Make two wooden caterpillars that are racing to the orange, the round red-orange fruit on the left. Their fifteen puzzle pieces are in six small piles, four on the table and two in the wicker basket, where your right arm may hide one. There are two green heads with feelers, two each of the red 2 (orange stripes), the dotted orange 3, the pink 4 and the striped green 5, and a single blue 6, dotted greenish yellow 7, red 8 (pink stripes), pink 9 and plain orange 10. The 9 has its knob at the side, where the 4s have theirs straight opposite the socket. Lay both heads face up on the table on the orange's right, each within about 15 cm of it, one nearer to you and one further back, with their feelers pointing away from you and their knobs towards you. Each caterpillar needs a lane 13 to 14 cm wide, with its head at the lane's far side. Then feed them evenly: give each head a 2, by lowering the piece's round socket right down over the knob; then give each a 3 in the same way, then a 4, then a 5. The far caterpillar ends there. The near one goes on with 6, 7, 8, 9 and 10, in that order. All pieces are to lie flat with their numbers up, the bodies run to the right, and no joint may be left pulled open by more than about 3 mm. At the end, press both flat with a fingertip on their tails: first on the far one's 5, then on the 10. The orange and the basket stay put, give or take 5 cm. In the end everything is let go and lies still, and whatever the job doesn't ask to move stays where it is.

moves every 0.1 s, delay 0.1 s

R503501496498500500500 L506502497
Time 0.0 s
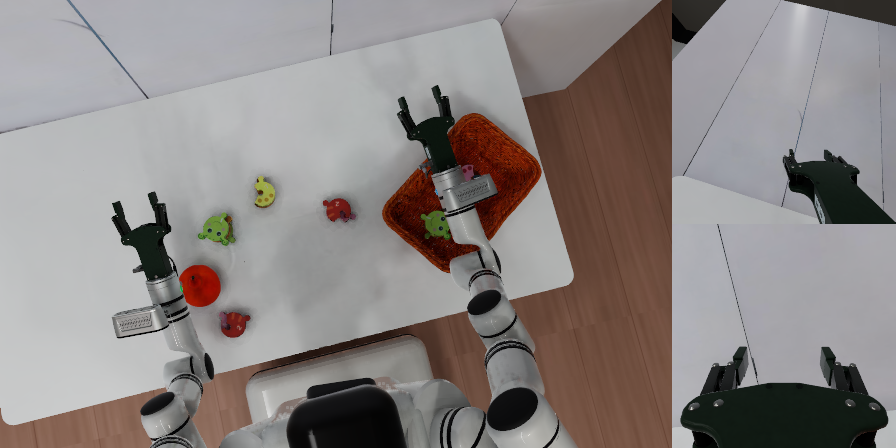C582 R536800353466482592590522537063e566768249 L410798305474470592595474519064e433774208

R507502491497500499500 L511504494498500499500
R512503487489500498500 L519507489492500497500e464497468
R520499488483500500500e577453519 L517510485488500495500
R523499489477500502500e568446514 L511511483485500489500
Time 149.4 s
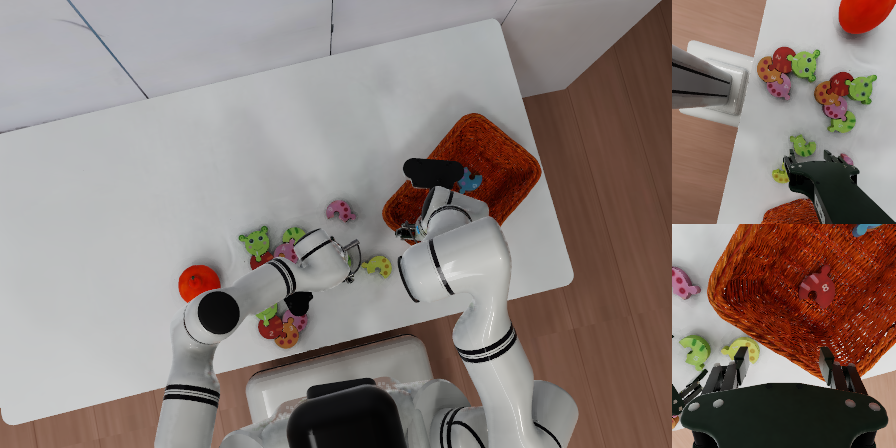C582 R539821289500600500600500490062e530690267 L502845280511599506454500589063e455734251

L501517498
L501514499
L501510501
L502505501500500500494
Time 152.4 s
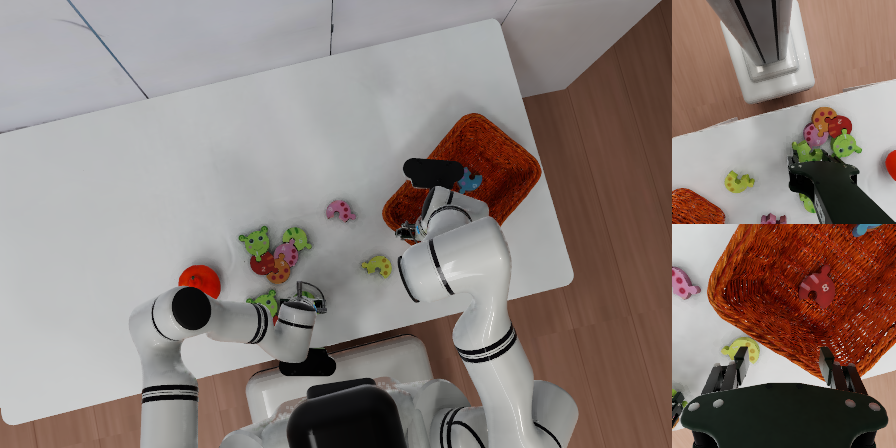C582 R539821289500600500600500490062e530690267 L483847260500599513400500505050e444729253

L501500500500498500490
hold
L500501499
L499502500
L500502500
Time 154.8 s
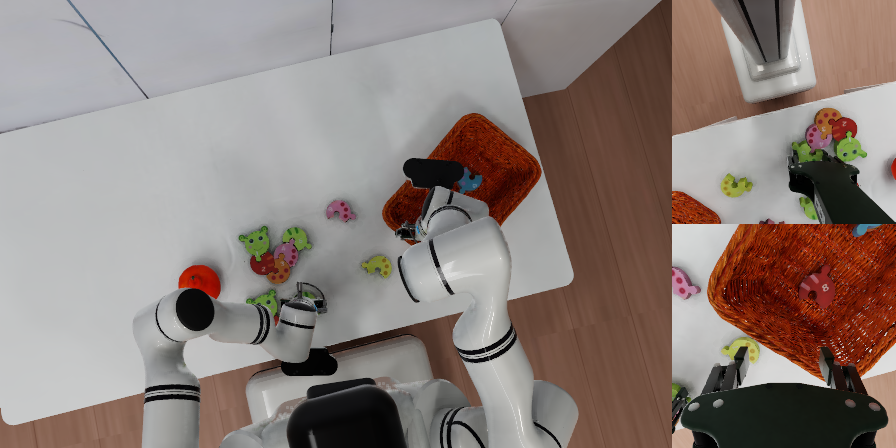C582 R539821289500600500600500490062e530690267 L483851259500599513400500503050e445732252

L500503500
L500502500500500500514
L500501499500500500505
hold
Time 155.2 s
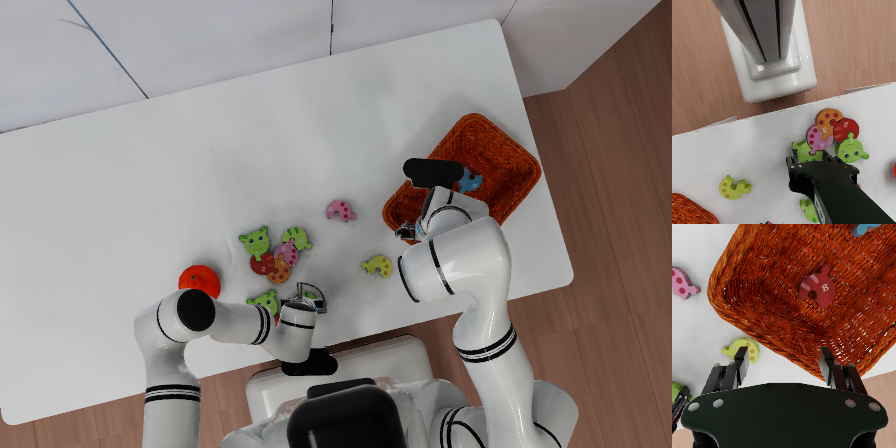C582 R539821289500600500600500490062e530690267 L483851260500599513400500502057e445732252

hold
hold
hold
R500494500
R500489500
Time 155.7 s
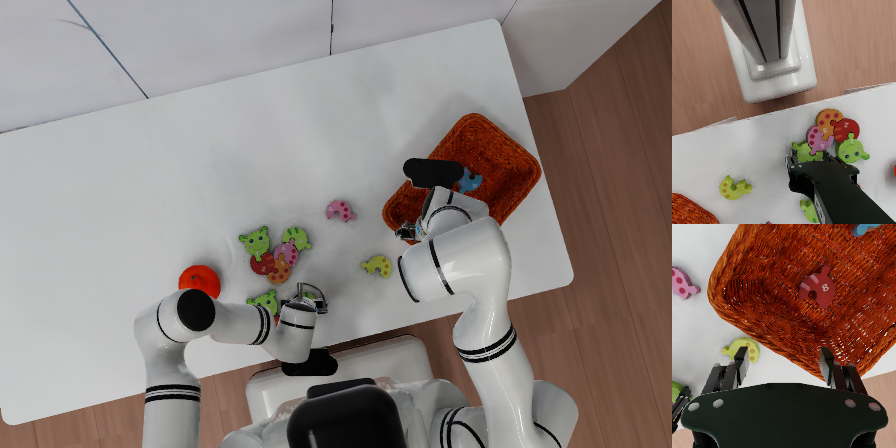C582 R539821289500600500600500490062e530689266 L483851259500599513400500502055e445732252

R500483494
R499481487
R499486472
R499493460
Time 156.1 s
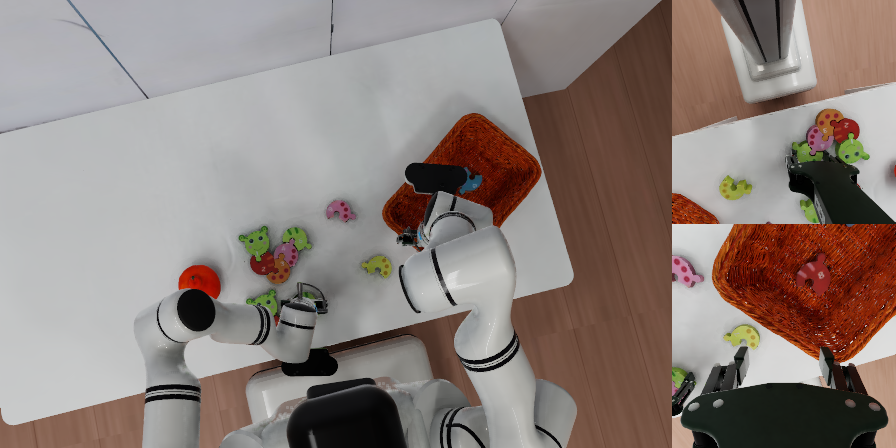C582 R539815283500600500600500491062e531683264 L483852259500599513400500502055e445732252

R499500457
R500503465
R502507477
R503509489
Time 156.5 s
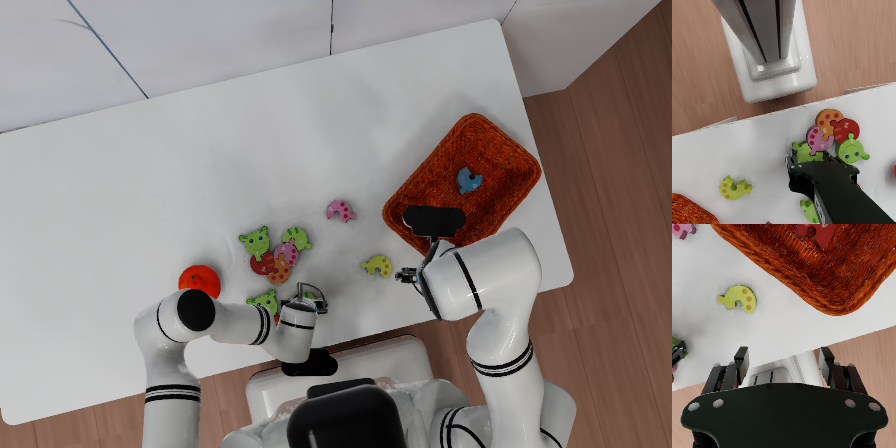C582 R538816267500600500600500491062e536679263 L483852259500599513400500502055e445732252

R502506497
R501502498
hold
hold
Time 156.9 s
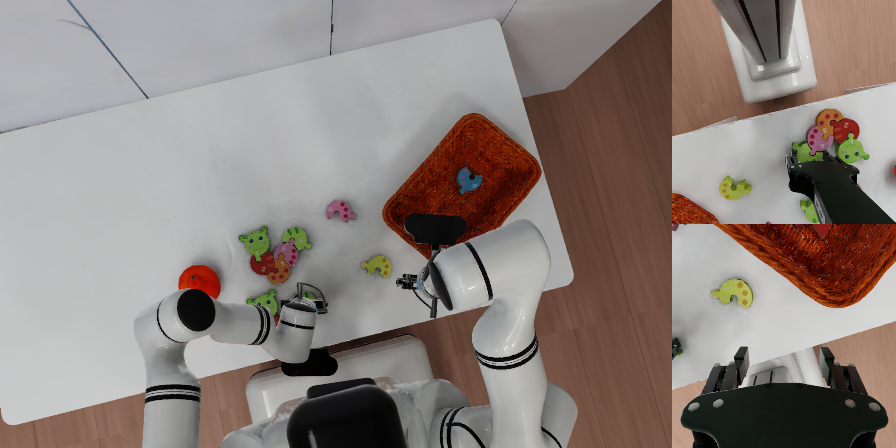C582 R539817266500600500600500490062e541681266 L483852259500599513400500502055e445732252

R504502505501501501500 L500499501
R507504511502501502500 L500497501
R511505520507501507500 L500495501
R512506525512500512500 L500494503
R522508529514505509500 L500492503
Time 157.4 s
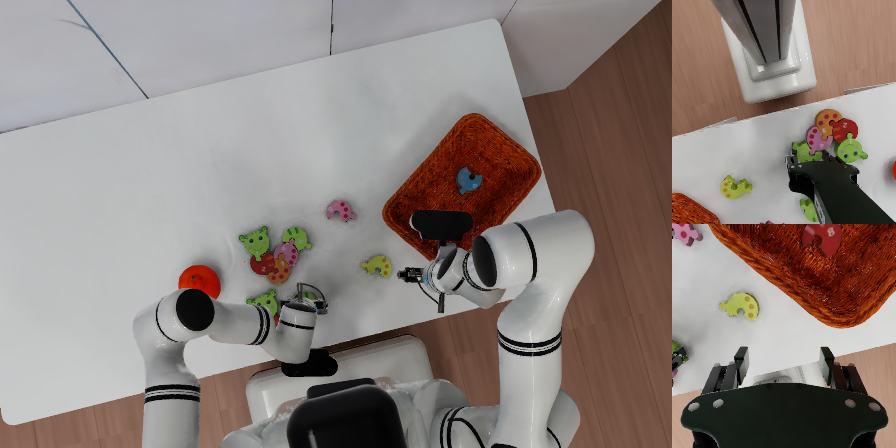C582 R540819273489599510599512495062e557685271 L483850259500599513400500502055e444731252

R525509530515505504500 L500490502
R523509527514504494500 L500486503500503500500
R522510525512504486500 L500483504500505501500
R517511534508502488500 L498485503499516502500
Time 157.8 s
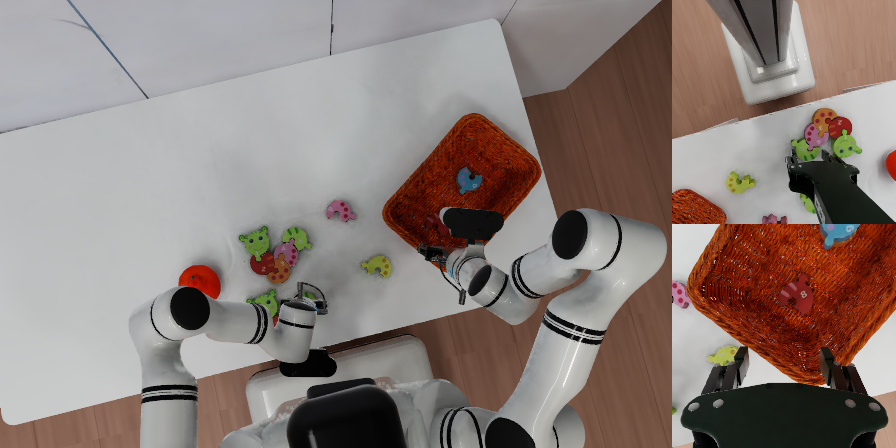C582 R550823286497595531599507490062e574695274 L484845260500599513400499507055e444727253

R521513544505502491500 L498489500498527503500
R528515553503502496500e503508502 L497491501498531503509
R527518555501502500500e512511501 L498491502498534503509
R532519552500504500500 L497492504498534503506
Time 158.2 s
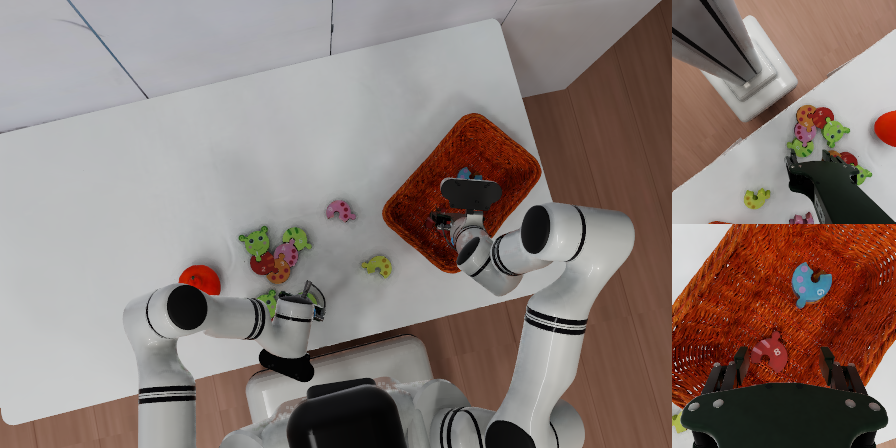C582 R561829307505593536599499488062e568700277 L482841259500600509415495553062e444722254

R526519545500503501500 L497492504498534503500
R513517528 L496493504498533502500
R508515514 L497493504498533502500
R502510503 L496493504498534502500
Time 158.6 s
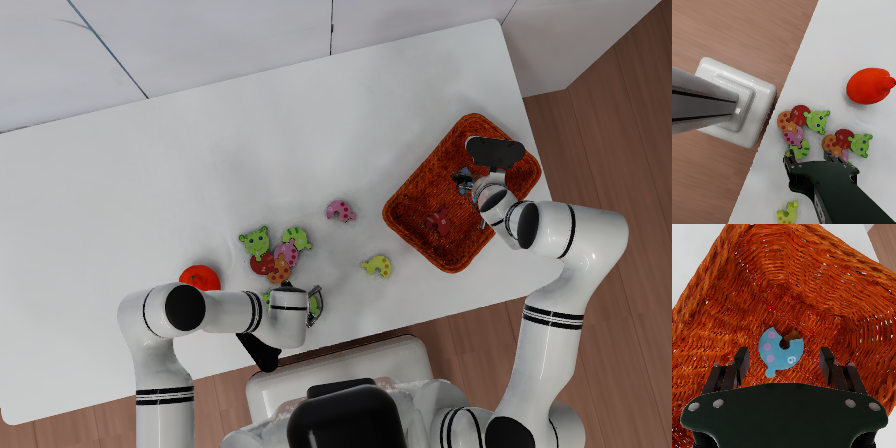C582 R568835321505593536599500485062e569705278 L480839260499600505455495589063e443717255

R501503500 L496493504498534501500
L495494504498533500500
L495494504498533500500
L495496504498529500500
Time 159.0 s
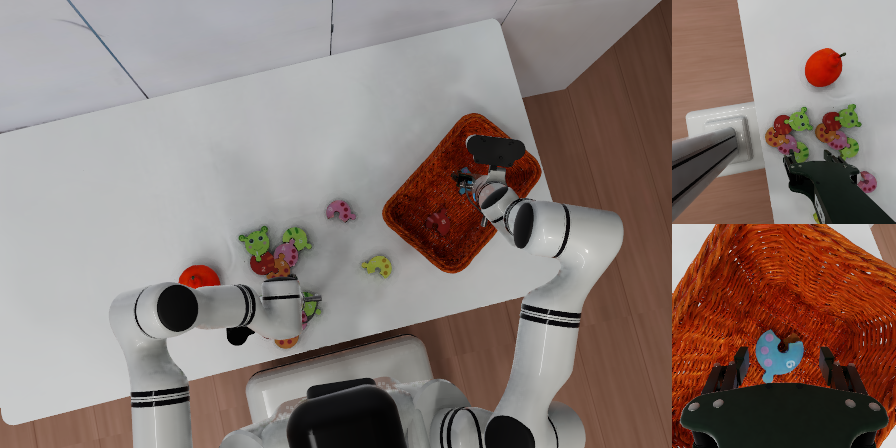C582 R569836321505593536599500485062e568707278 L478837260500600502509498600063e441715254

L494497504498525500500
L495501503498516500500
L497505503499507500500
L499504500
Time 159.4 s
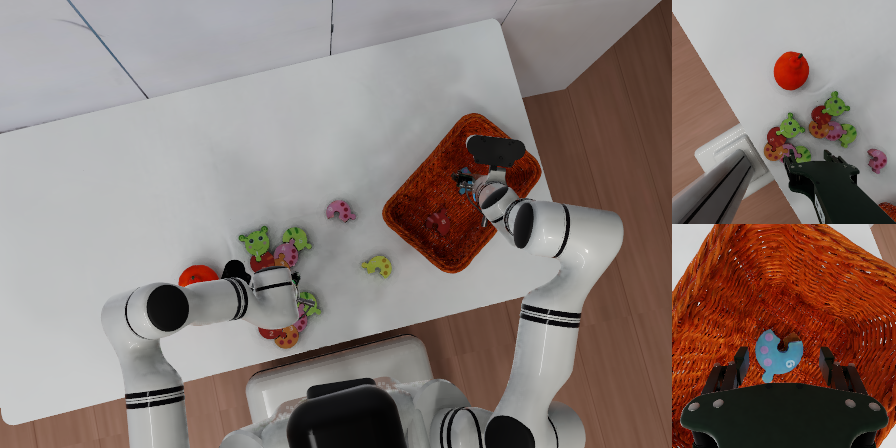C582 R569836321505593536599500485062e568707278 L476837262500600500535500594063e439716254

hold
hold
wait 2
R500506500
R501511499
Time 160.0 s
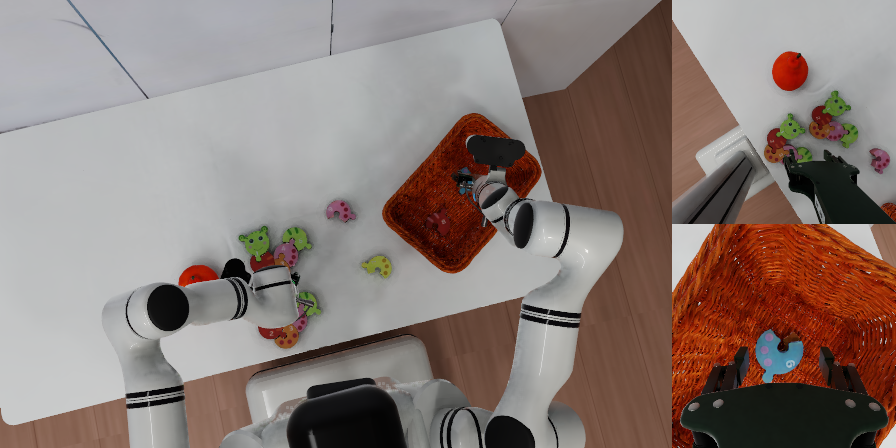C582 R569837322505593536599500485062e568708278 L476837261500600500535500594063e439716254

R502515498
R502515500
R500513501
R499512499
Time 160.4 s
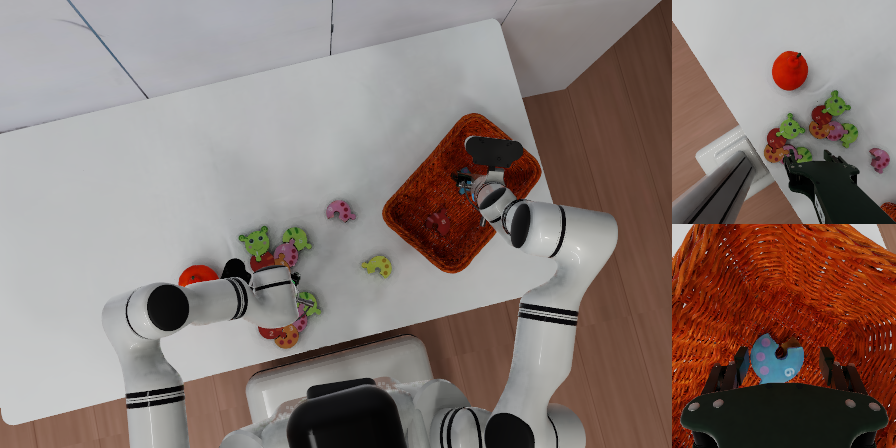C582 R569842322505593536599500486062e568712278 L476837261500600500535500594063e439716254

R500509500
R500507501
R500505500499500500495
R500503498499500500495
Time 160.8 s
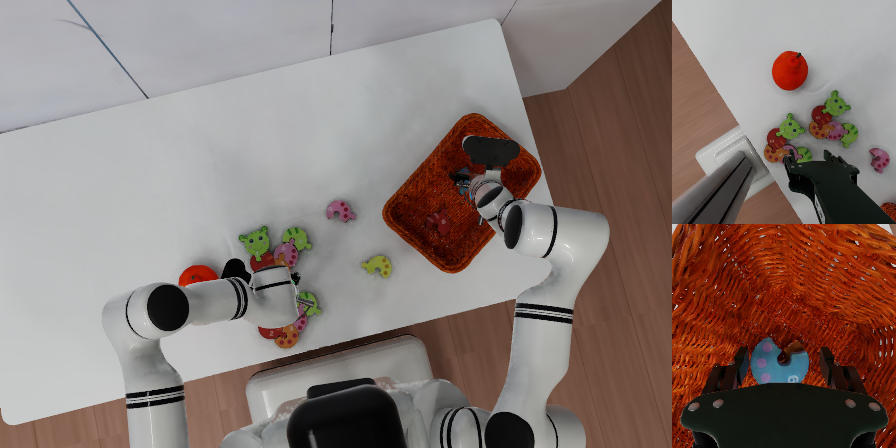C582 R569844323505593535599500486060e567715279 L476837261500600500535500594063e439716254

R500501499500501500477
R500500501500501500480
R499500500500500500488
R499500500500500500489
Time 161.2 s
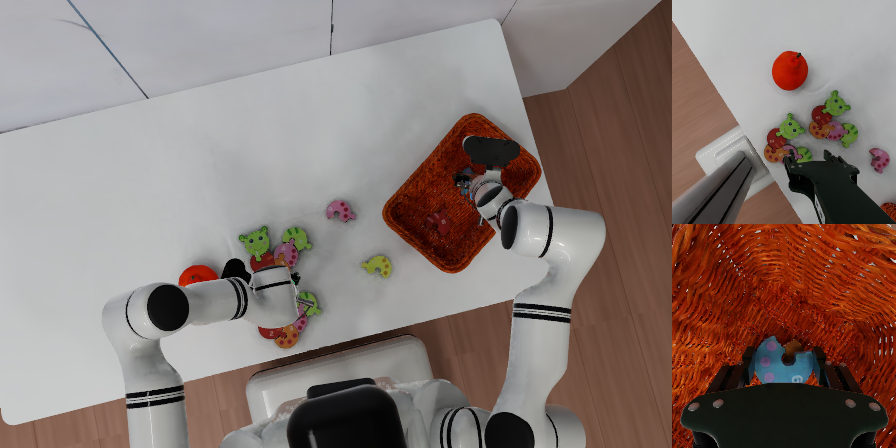C582 R569845323505593535599500486050e566715279 L476837261500600500535500594063e439716254

R500500499500500500489
hold
hold
hold
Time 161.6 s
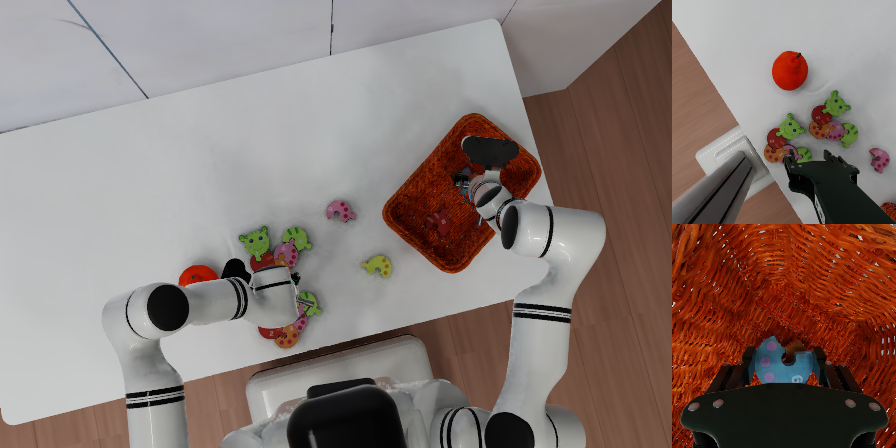C582 R569845323505593535599500486050e566714279 L476837261500600500535500594063e439716254

R501493500
R501486500
R496469499500498500490
R491456495500496500490
R479455488499489500490
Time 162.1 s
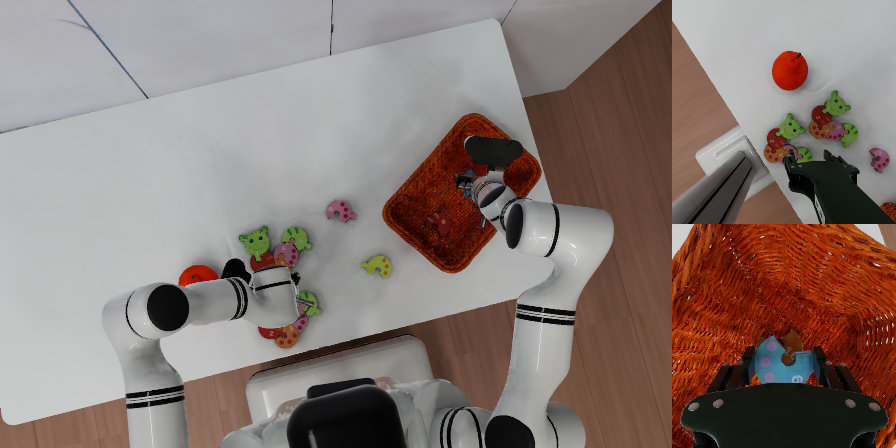C582 R568834320505594534599499488050e566705278 L476837261500600500535500594063e439716254

R472460480498483499490
R467471474497479499490
R467479474497477499490
R466486472497476500490
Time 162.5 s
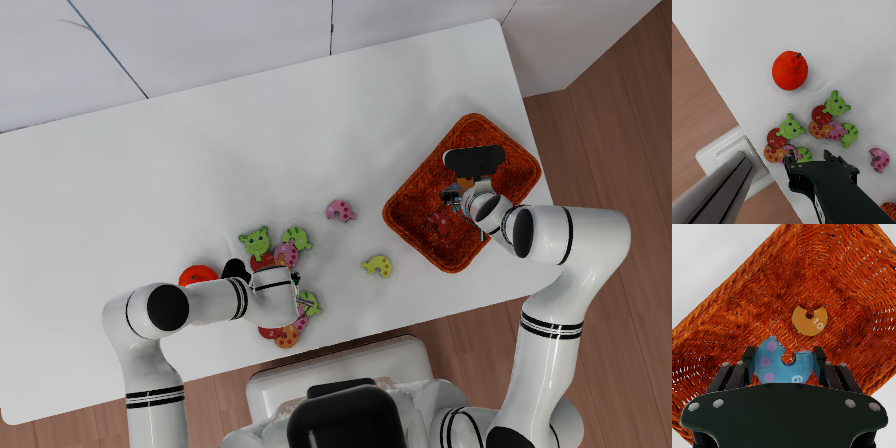C582 R556823309497596529599498517050e564691274 L476837261500600500535500594063e439716254

R465490471497476500490
R466493470498476500490
R465495470499476501490
R466498468499476501490
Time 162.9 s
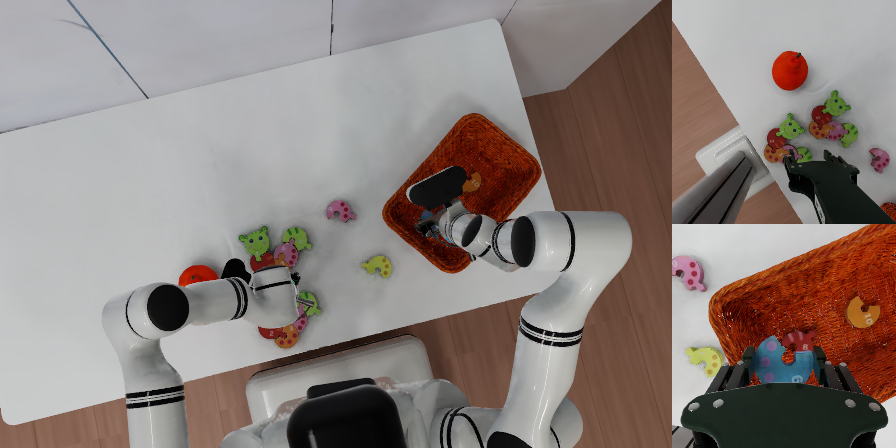C582 R541820295487597522586499551050e562687273 L476837261500600500535500594063e439716254

R467499469499476501490
R466502468499476502490
R466504468500476502490e497510505
R468509466501476503490
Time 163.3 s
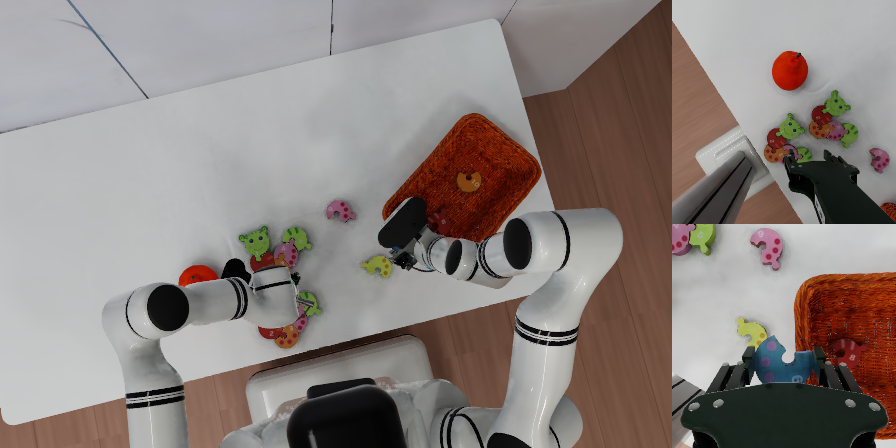C582 R527820283478596516562501579050e560690274 L476837261500600500535500594063e439716254

R471513466500478503490
R472519467501477503490
R471523468502477504490
R475534470501480503490
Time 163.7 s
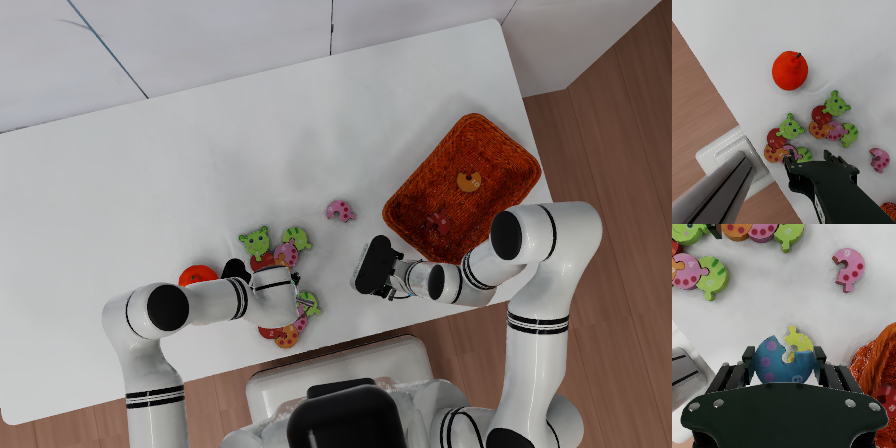C582 R514827270469594510532501595050e557701277 L476837261500600500535500594063e439716254

R477543474501483503490e485552506
R485544481501489502490
R493541486500494501490
R498531493
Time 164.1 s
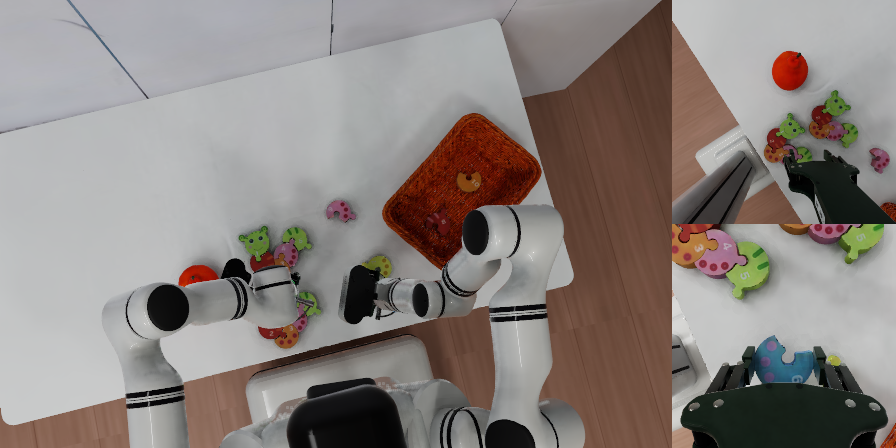C582 R507844264464593506516499599050e554718279 L476837261500600500535500594063e439716254

R500522495
R500513497
R500508498
R500504499500499500514
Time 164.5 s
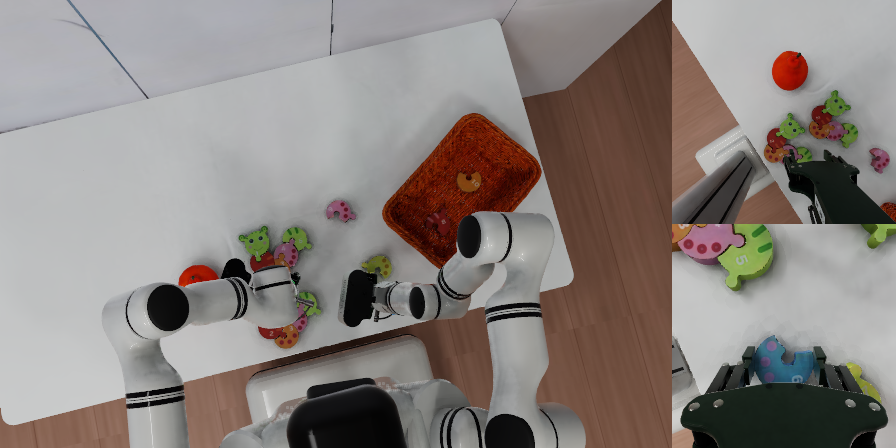C582 R507850263464593506516500599050e554725278 L476837261500600500535500594063e439716254

R500502499500499500514
R500501499500500500510
hold
hold
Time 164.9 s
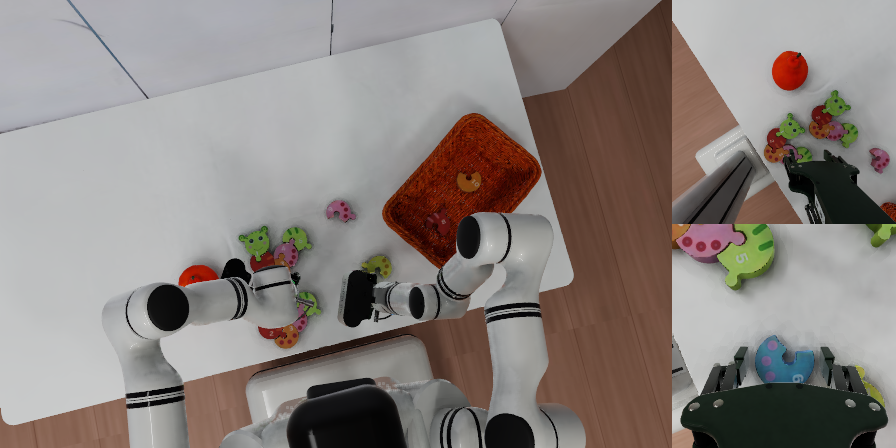C582 R507850263464593506515500599062e554726278 L476837261500600500535500594063e439716254

hold
R500499500
R500498501
R500493502
R499489502
R500474504
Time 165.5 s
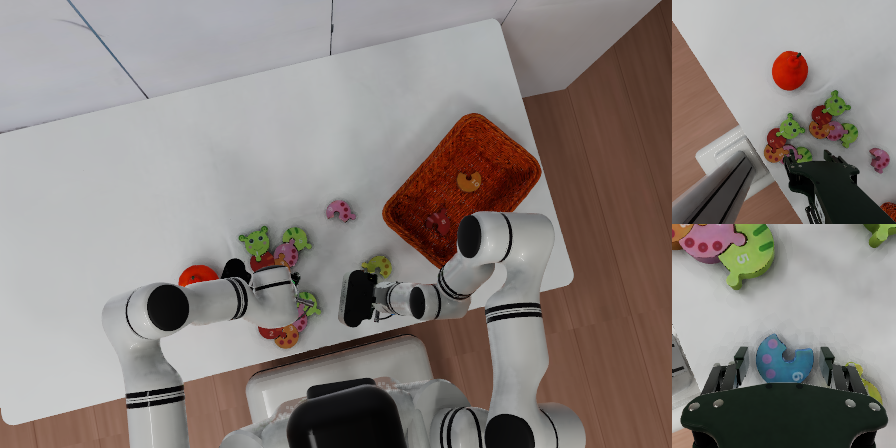C582 R508848263465593506515500599062e553721278 L476837261500600500535500594063e439716254

R501461505500500499500
R513454517500500495500 L506500501
R526452524500500492500 L512501501
R535457530501500491500 L526502500499501498500
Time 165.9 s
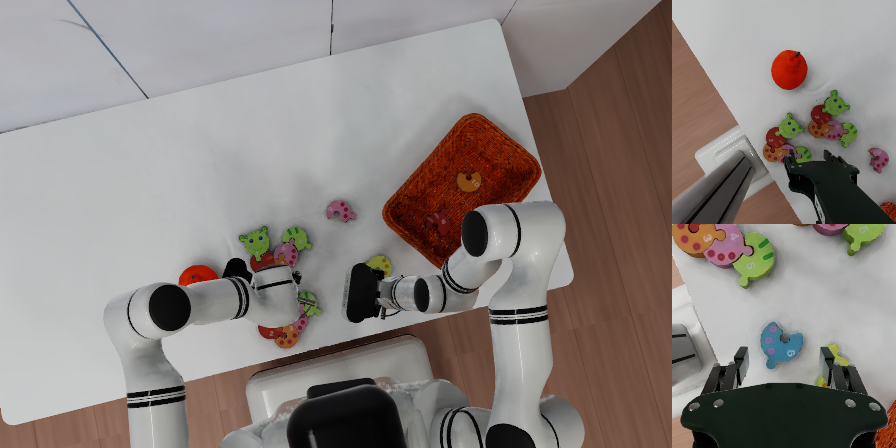C582 R515832266472596503515501599062e552704277 L478838262500600500535500594063e442718254

R538464530500500490500 L536503500499500496500
R541471532499500490500 L547504500498500495500
R540474535500499490500 L553505499497501494500
R543479535500500490500 L549507497497501495500
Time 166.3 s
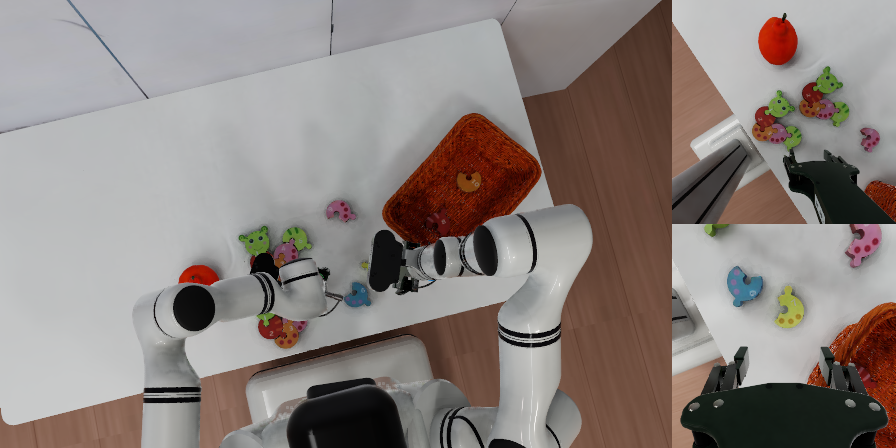C582 R534820278488599501516501599062e551686272 L497839264508600498535499594063e450722254

R542483534499499490500 L540510496497500496500
R540494531499499492500 L526511496
R536504528500499495500 L514511495
R524512514 L505506496
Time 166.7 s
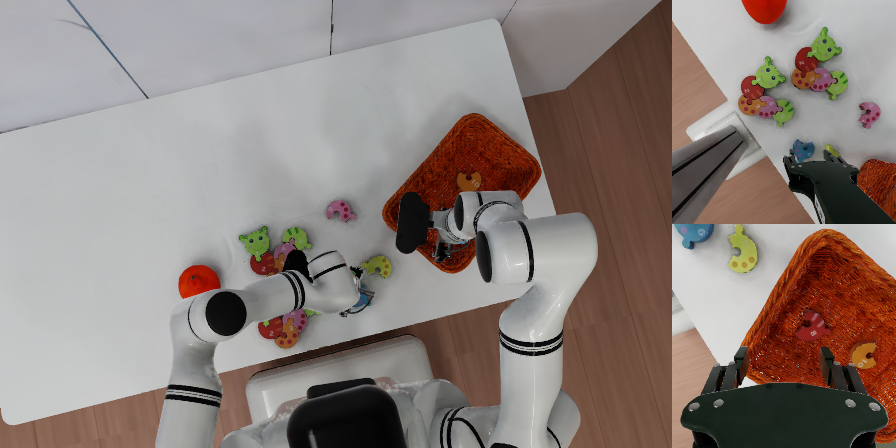C582 R551817291499600501514500599062e551684271 L508843264512599496535500594063e457728252

R511516504e500516508 L502502497
R502511500e496510505
R501504501
hold
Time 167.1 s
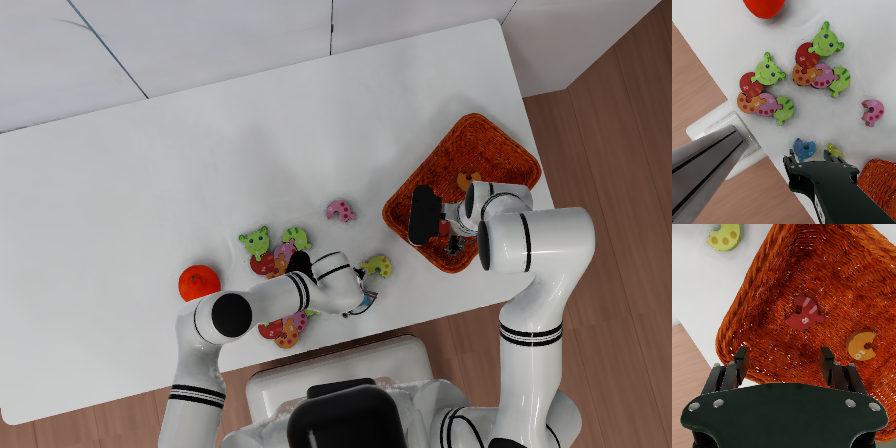C582 R554821292500600500515500599062e552688273 L509843263512599496535500594063e459730252

hold
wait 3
L501506498
L501512497500502500500
L501516497
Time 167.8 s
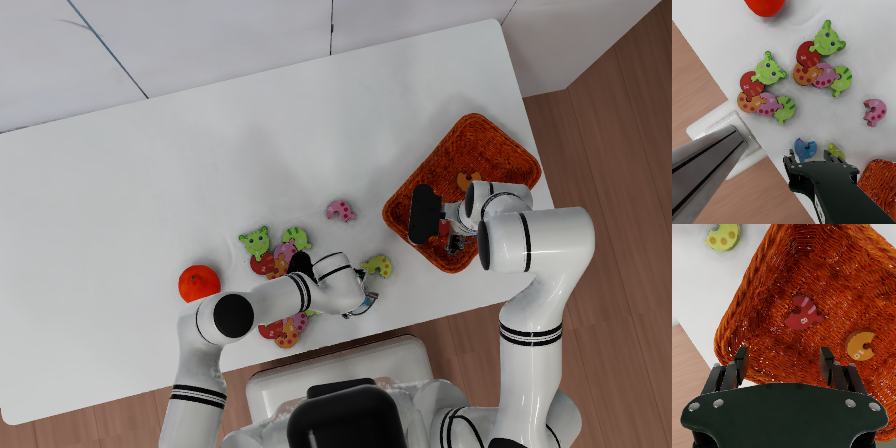C582 R554821292500600500515500599062e552688273 L509845262511599495536500593063e459731251

L501517499
L501514500
L502511501
L501506501500500500494
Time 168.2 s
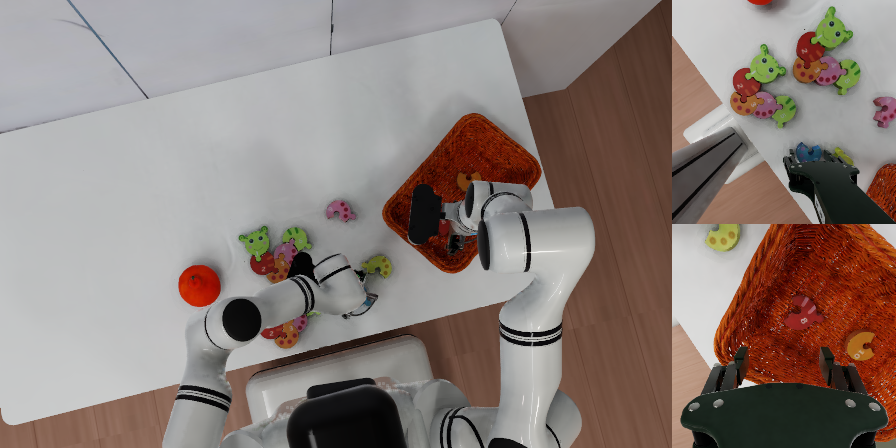C582 R554821293500600500515500599062e552688273 L509851263511599496537500593063e461736249

L501502498500500500494
L500501499500500500477
L500501501500500500480
L500501501500500500489
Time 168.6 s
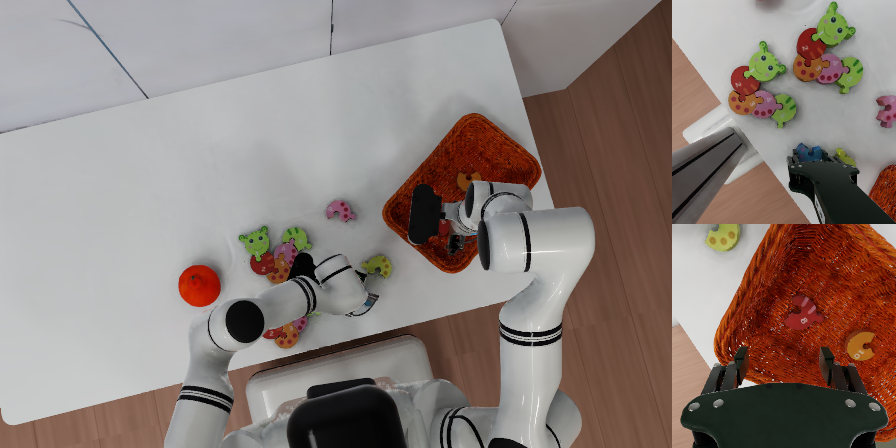C582 R554821293500600500515500599062e552688273 L510851263511599495537500593050e462736249

L500501500500500500489
L500501500500500500489
hold
L500495500
L499489500
L493482499
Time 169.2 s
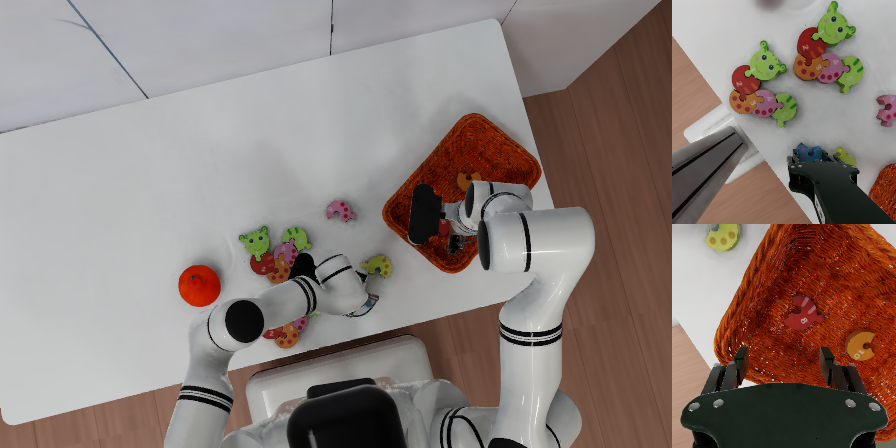C582 R554821292500600500515500599062e552688273 L510850262511599495537501593050e460734250

L487478498
L472483493501499500490
L461489487
L462499488501498500490
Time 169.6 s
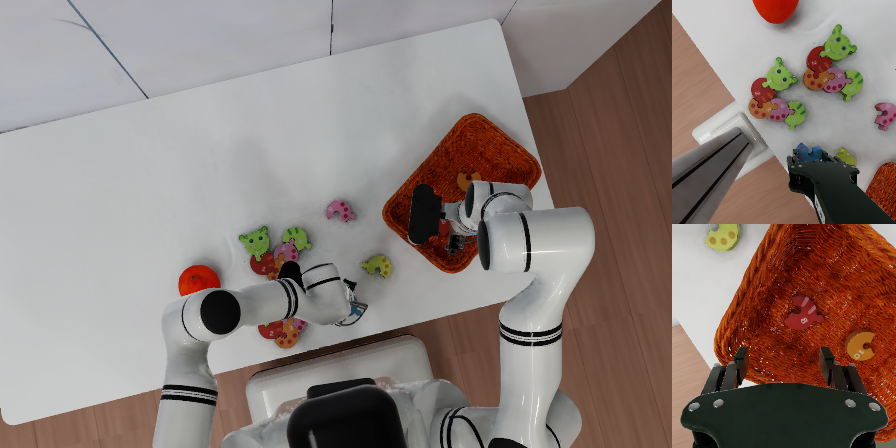C582 R554821292500600500515500599062e552688273 L499844255511599494537502593050e452728253

L471505493
L485510496
L496511500
L501507501
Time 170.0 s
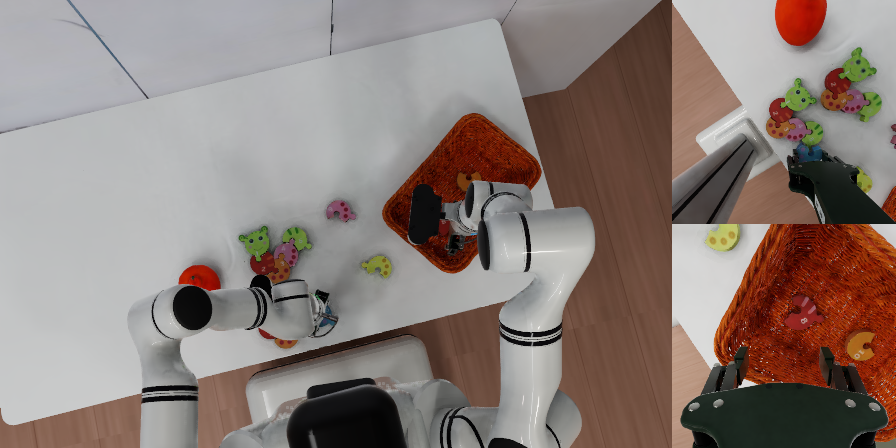C582 R554821292500600500515500599062e552688273 L491847253511599495535500594050e445726254

L500502500
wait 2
L501500501
hold
L501501501
hold
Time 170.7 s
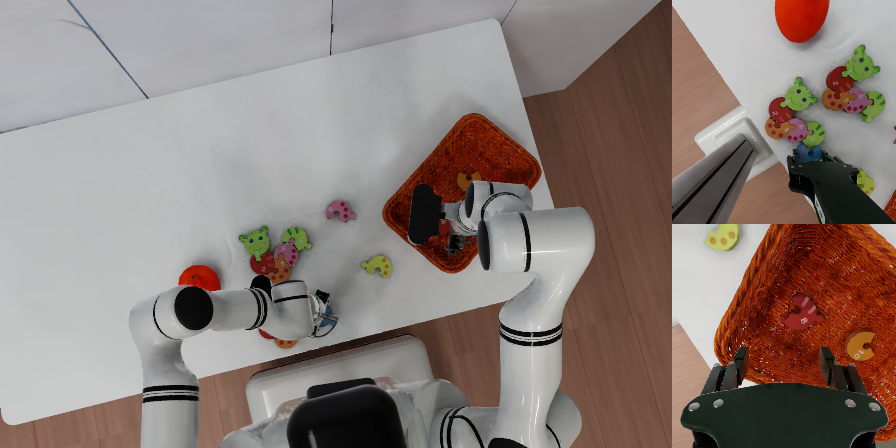C582 R554821292500600500515500599062e552688273 L492848253511599495535500594050e445727253

hold
L501501499
L501502500
L500502500
hold
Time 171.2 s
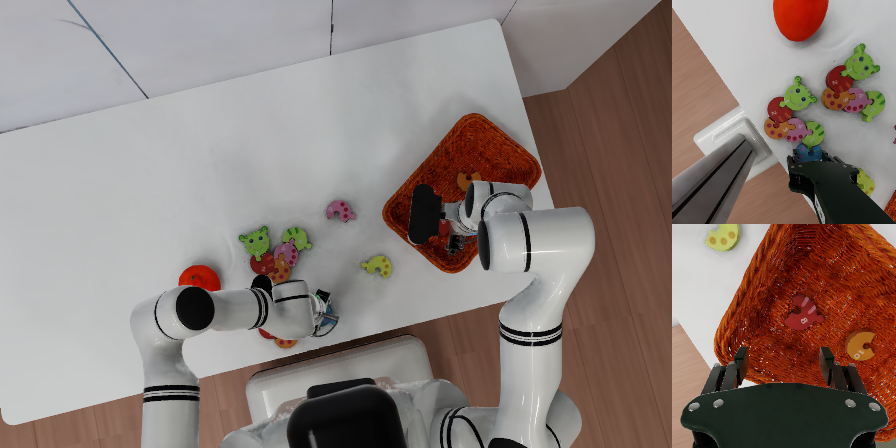C582 R554821292500600500515500599062e552688273 L492848253511599496535500594050e445727253

L500502499
L500502499
L500503499
L500503499
L500504499
L500503499
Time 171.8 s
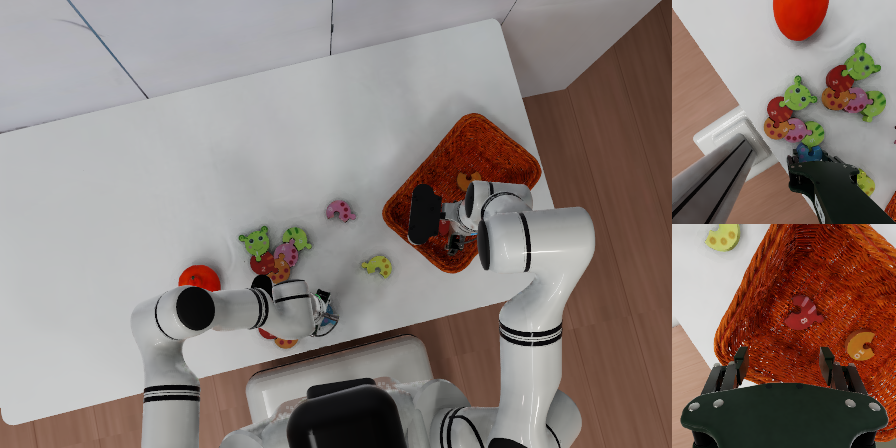C582 R554821292500600500515500599062e552688273 L492849253512599495535500594050e445728253

L499503499
L499502499
L499502499
L499502500
L499502500
hold
